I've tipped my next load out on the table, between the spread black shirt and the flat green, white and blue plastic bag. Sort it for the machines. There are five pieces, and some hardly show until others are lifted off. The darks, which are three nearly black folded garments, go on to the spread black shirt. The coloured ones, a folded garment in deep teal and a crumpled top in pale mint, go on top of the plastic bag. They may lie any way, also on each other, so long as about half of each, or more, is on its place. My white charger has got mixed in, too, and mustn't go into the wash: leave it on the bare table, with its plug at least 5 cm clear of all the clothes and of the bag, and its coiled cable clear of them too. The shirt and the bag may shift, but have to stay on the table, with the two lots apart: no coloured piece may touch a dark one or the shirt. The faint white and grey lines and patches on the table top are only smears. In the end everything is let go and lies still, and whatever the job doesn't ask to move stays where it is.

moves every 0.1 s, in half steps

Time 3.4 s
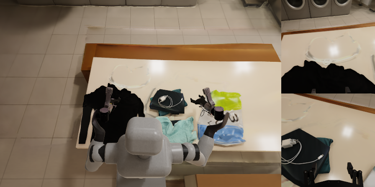C562 R618798402469558575592500538071e604784284 L457799402513558580599500484071e432790277

R494506480501492498500 L479494497500496500500
R486512458499484497500 L457488493502492501500
R488516446497482497500e531478444 L447486491502490501500
R489516444499482497500e535472439 L446486488500492500500
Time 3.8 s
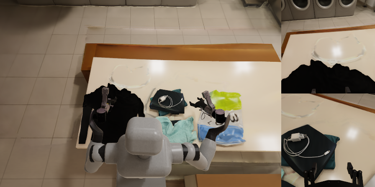C562 R615799394461557572588499548071e607782277 L449797401509557581599500489071e431789275

R489522442496482494500 L446484488500492500500e474488486
R487522443496482494500 L443484489502490501500e472486485
R486516445500482496500e524470447 L442486491501490503500
R487516443499482497500e530462445 L445486490501490503500
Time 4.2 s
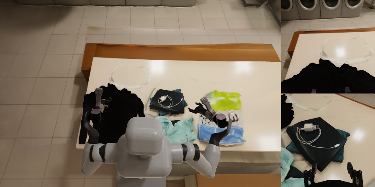C562 R612802383453558566580497559071e611777268 L438794399504557582600500496071e426787273

R490522440496482494500 L445484490502490501500
R487520443497482497500 L445486490502490501500e474486486
R486516445497482497500e523462460 L443486489502490501500e469482486
R486516445497482497500e528452458 L443484489501492503500
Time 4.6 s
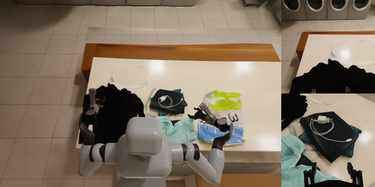C562 R609806372446560559572496570071e614771259 L427791397498556583600500502071e423785270

R488522441496480494495 L443484489501490503500
R487520443498480495495 L445484490500490500500
R486516445500482496500e519458469 L448486489500490500500e473482487
R486516445499482497500e524450467 L445486490502490501500e467476485
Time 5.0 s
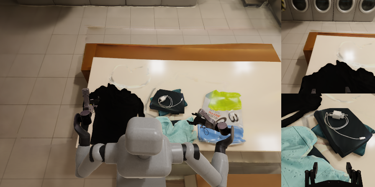C562 R605809361440561551561494579067e618764253 L417787395493555583600499509071e420783268

R488522439495480496500 L441488488501490503500
R487520443495480496500 L441488488499490502500
R486516445497482497500e515458476 L445486490499492502500
R486514445499482497500e520448476 L445484490502492501500e471476487
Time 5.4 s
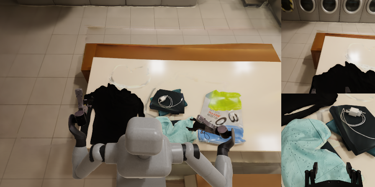C562 R602812350435563542549493587066e620757248 L406784393488554583599499515071e417780267

R488520441498480495500 L443486489502490501500e468472483
R487518443498482495500 L440488487499490502500
R484516444497482497500e514456484 L443486489499490502500
R483516446497482497500e520448490 L445486490501490503500
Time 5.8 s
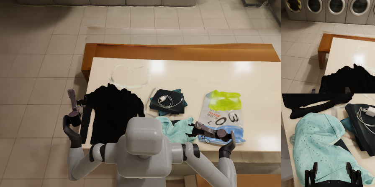C562 R599815339432565533537492593066e622749245 L395781391482553583598500522071e412777265

R484518440495480496500 L447486491502490501500e473474487
R485518442497480497500 L447486491500490500500e469468486
R486516445499480497500e513458495 L466494493499494502500
R483514446499482497500e519448498 L488500497
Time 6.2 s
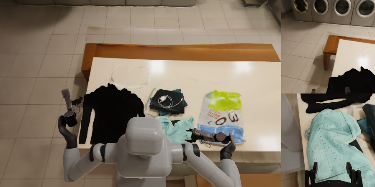C562 R596818328429567523523492597066e624742243 L387779390478553582596500527071e408773263

R482518439495480496495 Le485480491
R483518441497480497495 Le481476489
R489508466498488499500e510472502 L496502498
R490508469498492499500e512470503
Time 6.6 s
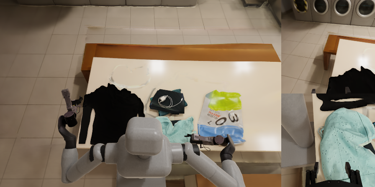C562 R593821319429569514513492599062e626737242 L387779390478553582596500527071e406770261

R490510465499488497500
R491510467499488497500 Le482476492
R492506479498492499500 Le478472490
R493504481498494499500
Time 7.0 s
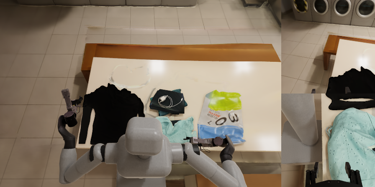C562 R592822314429570509506493600062e626734242 L387779390478553582596500527071e405768260

R493504481
R493504481500494500500
R494504484e504492502
R496504485498496499500 Le485478493
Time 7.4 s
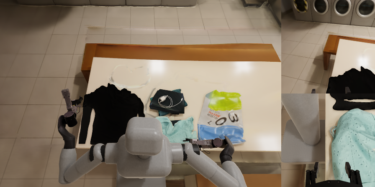C562 R591823311429570507503492600062e626733242 L387779390478553582596499527071e404767260

R494504484498494499500 Le485478493
R495504487
R496502489
R496502494
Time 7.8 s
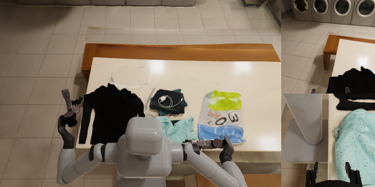C562 R591824309429571505500493600062e626733241 L387779390478553582596500527071e403765260

R497500497
hold
hold
hold
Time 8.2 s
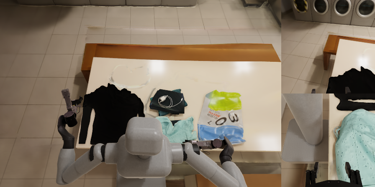C562 R590824309429570505500493600062e626733242 L387779390478553582596500527071e402765259

hold
R490516508
R481530518
R476536522
R476536524
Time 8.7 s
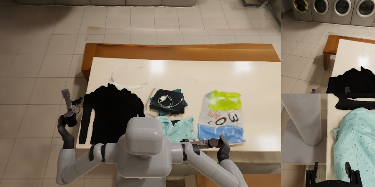C562 R586829312429570505501493600062e628736245 L387779390478553582596500527071e402765259

R476538522
R479538521
R487524514
R494522508
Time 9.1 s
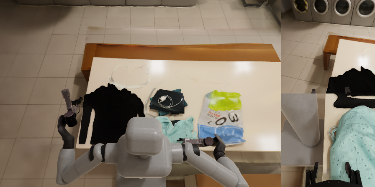C562 R583836315429570505500493600062e629740250 L387779390478553582596500527071e402765259

R497526505
R497526505
R500520504
R503518503
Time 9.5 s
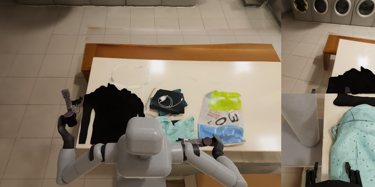C562 R582839316428570505500493600062e629743252 L387779390478553582596500527071e402765259

R504518502
R504518500
R508516497
R509520495
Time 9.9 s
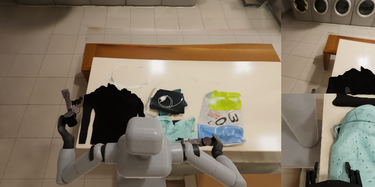C562 R581840317428569506500491600062e629744252 L387779390478553582596500527071e402765259

R510524493
R510526493
R500500500500500500500
R500500500
